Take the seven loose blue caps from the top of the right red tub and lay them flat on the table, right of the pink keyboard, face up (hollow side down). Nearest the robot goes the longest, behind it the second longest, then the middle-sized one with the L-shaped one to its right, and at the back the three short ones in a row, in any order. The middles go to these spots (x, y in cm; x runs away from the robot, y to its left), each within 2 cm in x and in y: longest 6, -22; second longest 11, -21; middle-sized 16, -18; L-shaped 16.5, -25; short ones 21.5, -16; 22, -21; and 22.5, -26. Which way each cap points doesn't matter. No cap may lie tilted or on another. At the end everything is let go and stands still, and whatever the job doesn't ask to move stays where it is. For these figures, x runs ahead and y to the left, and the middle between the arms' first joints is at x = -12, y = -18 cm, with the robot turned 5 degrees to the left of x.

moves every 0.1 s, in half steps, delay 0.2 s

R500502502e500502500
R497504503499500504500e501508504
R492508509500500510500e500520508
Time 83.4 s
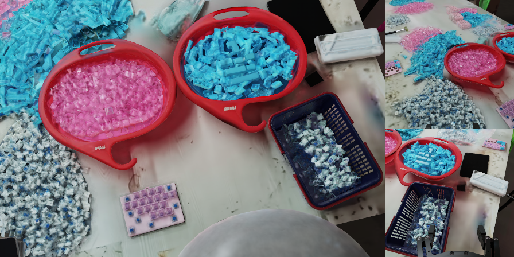C573 R608704311453560565582502557070e626677191 L398703263513559579599498485070e433666145

R487512512499500514500e501530515
R482516517498500518500e502538521
R475520521500498520500e500546527
R467524528499496524500e501552535
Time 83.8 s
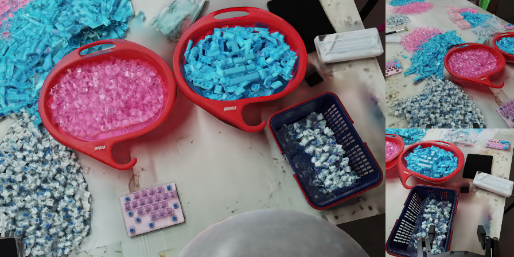C573 R605707313448556564582510557070e626682194 L398703263513559579599498485070e433666145

R458524532498494528500e501556543
R447524536498492530500e499560551
R439524538496490530500e498562559
R428524542494486529500e496562567
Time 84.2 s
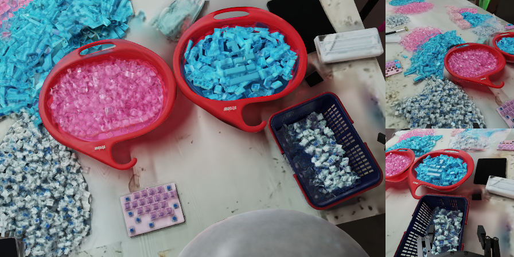C573 R595714320434545560575529560070e626693203 L398703263513559579599498485070e433666145

R417520546494482529500e496560577
R408516546494480527500e492554584
R402510545493476525500e491550590
R395506543491474523500e489542598
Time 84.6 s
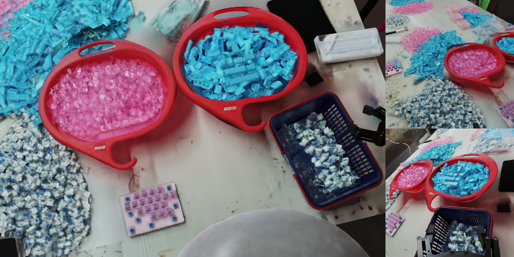C573 R581719327421536550562545565070e625703216 L398703263513559579599498485070e433666145

R393502542492472519500e488534602
R392500538493470513500e488524606
R394496535492470509500e487514608
R400494530491470504500e485504607
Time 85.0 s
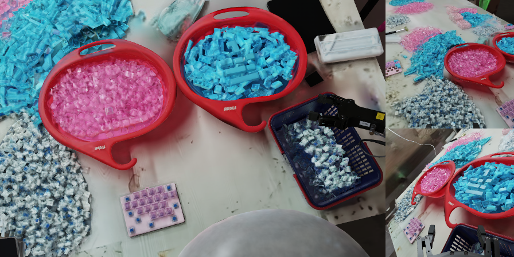C573 R559722334409527531541557571070e623710235 L398703263513559579599498485070e433666145

R410494528492470498500e485492607
R421494526493472492500e488482604
R433494527492476488500e489472600
R447496527493478484500e488464596
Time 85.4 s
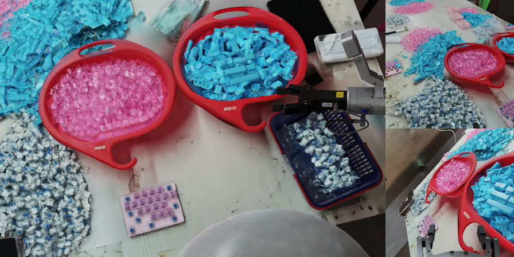C573 R540722338405529509526563573070e620709255 L398703263513559579599498485070e433666145

R463496529494480480500e489456590
R477496532496484479500e491448582
R492496537497490477500e495444572
R508496541498494473500e494440564
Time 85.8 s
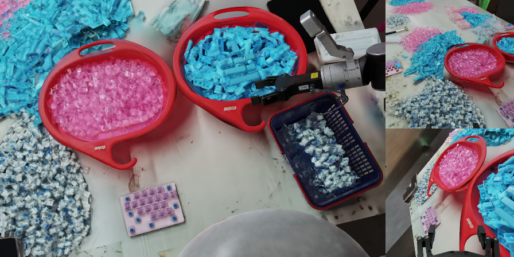C573 R532723342409542493524564573070e618702272 L398703263513559579599498485070e433666145

R519492543498496473500e496438556
R529488545499500475500e498436549
R539486549499504475500e499438541
R545484548499506475500e501440533
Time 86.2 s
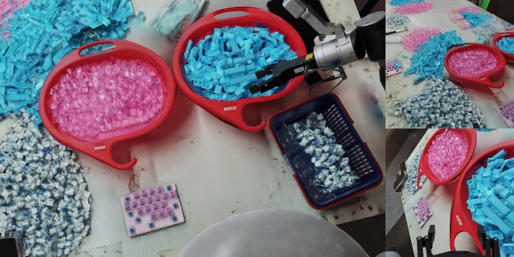C573 R535724349419557489533561572070e617690284 L398703263513559579599498485070e433666145

R547482547501508478500e500444527
R550480543502508482500e504450519
R551478538501510484500e503454515
R548478535501510484500e504460511
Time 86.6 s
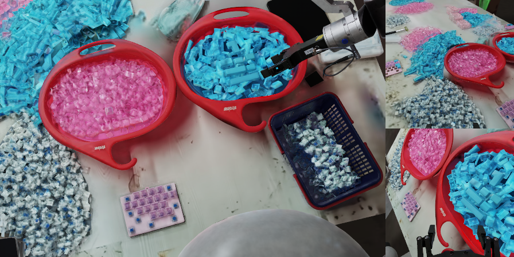C573 R544722358428569491545556569070e617680289 L398703263513559579599498485070e433666145

R541480529501508488500e502466509
R534482524500508492500e503472507
R527486518502506492500e503480503
R516490512501504496500e502488500
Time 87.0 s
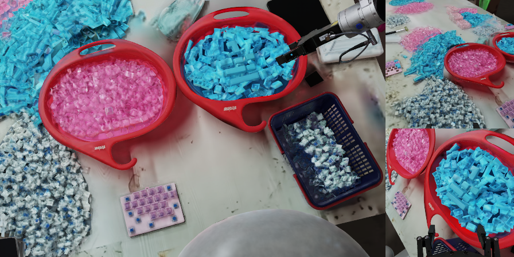C573 R552719363434575495554552566070e618673291 L398703263513559579599498485070e433666145

R505494505e502494500
R504498501
R502498500
hold
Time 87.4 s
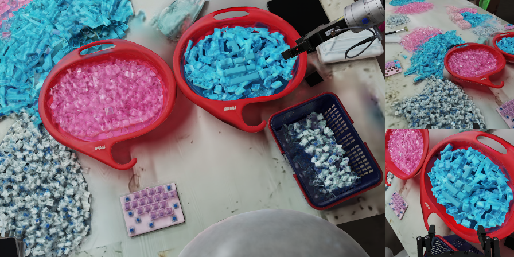C573 R554718364436576496556551565070e618671292 L398703263513559579599498485070e433666145

hold
hold
R496500499502498498500e498498502
R482508496503492497500e492496509
R463518492506482491500e480492516
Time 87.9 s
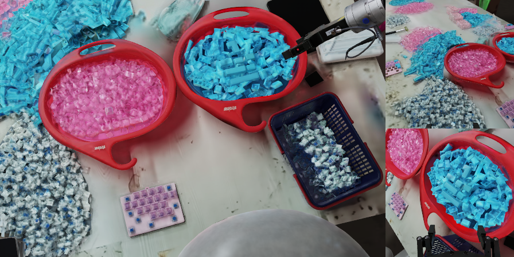C573 R554718364436577496556550566070e617671292 L398703263513559579599498485070e433666145

R443528488511472488500e470488526
R432534483514464485500e463482531
R427538478514460481500e454476533
R427538478517454479500e447470536
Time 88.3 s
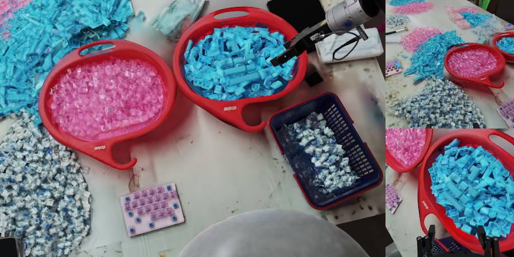C573 R545724362444582491548541578070e612668296 L398703263513559579599498485070e433666145

R431538477519450478500e443464535
R441536481522450474500e442456531
R452534484522450474500e441452526
R466530487522450472500e442448522
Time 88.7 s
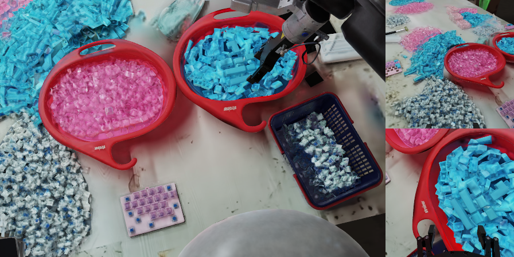C573 R532733357462591486523524594070e602662302 L398703263513559579599498485070e433666145

R483526494522452472500e443446516
R494518501520456474500e446446511
R505512507518462475500e451448508
R510506510517468477500e456454503
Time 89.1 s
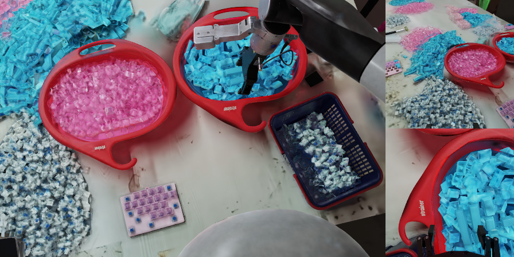C573 R527739356484598491493508599070e591652306 L398703263513559579599498485070e433666145

R516502512514474481500e465460501
R514498509509482486500e474470498
R509496508506490491500e484482499
R501498504503496497500e492494500
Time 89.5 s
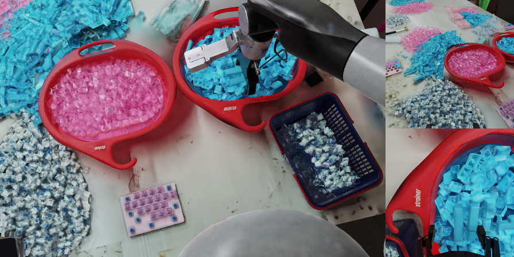C573 R530741358499600499475500597070e584645307 L398703263513559579599498485070e433666145

hold
hold
hold
hold
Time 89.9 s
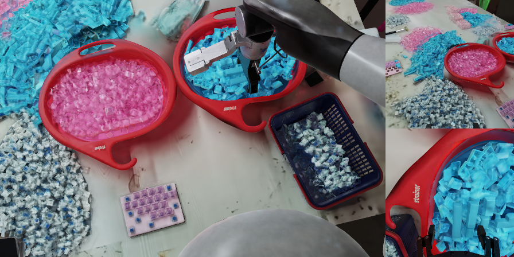C573 R530741358500600500474500596070e583644307 L398703263513559579599498485070e433666145

R502502502500498500460
R502504502500500500460
R504506501500500500465
R502508498500500500484
R502508498500502500494
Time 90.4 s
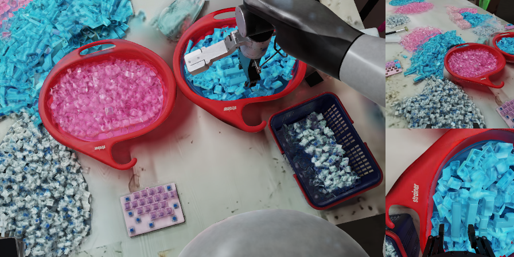C573 R531741358500600500473500596029e583644307 L398703263513559579599498485070e433666145

R504510499
R504510499
R502508498
R504508501
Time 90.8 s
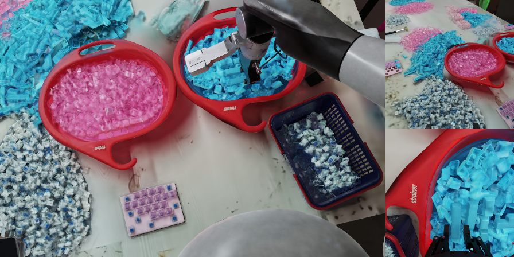C573 R531742358500600501474499596024e583644307 L398703263513559579599498485070e433666145

R504508501
R502506500
hold
hold
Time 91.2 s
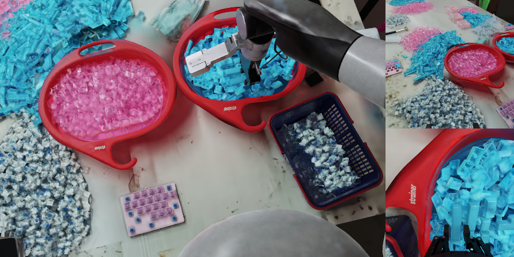C573 R531743359500600500474500596024e583645307 L398703263513559579599498485070e433666145

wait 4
R500504498
R499508496498502500500
R499512496
R498516498
R498514498
R498512498
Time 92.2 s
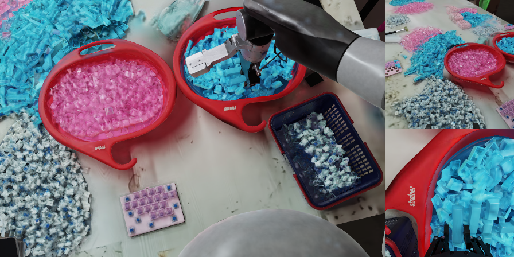C573 R531746358500600500475500597024e582646307 L398703263513559579599498485070e433666145

R500506500500500500495
R500504498500500500495
R500504498500500500494
R501502496500500500494
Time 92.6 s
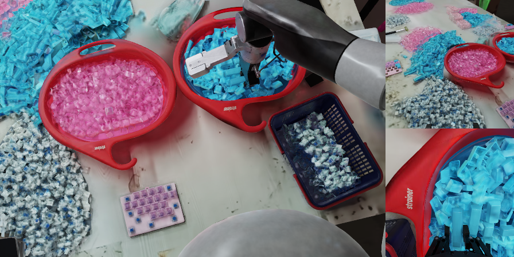C573 R531747359500600500475500597020e582647307 L398703263513559579599498485070e433666145

R501502496498500500494
R501502496498500500494
R500502498500500500495
R498500498500500500507
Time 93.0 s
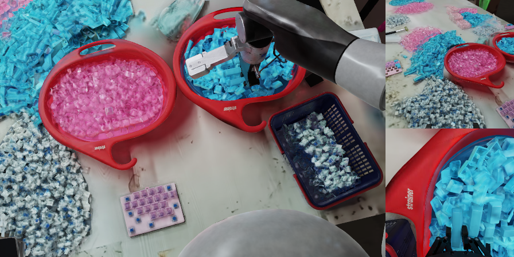C573 R531747358500600500475500597017e582647307 L398703263513559579599498485070e433666145

R500486498
R500474500
R500464502
R500460500
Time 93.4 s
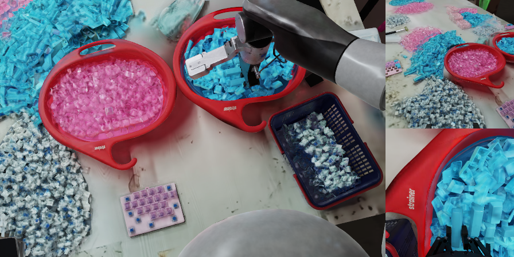C573 R531745358500600499475501597017e582646307 L398703263513559579599498485070e433666145

R498450481
R494442462
R491438439500490500500
R490440424502482500500
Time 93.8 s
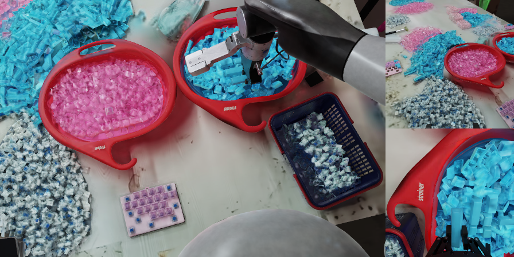C573 R531737354500600499475501597017e586640305 L398703263513559579599498485070e433666145

R489440418502480500500
R489440418502480500500
R494460454502488500500
R499482487
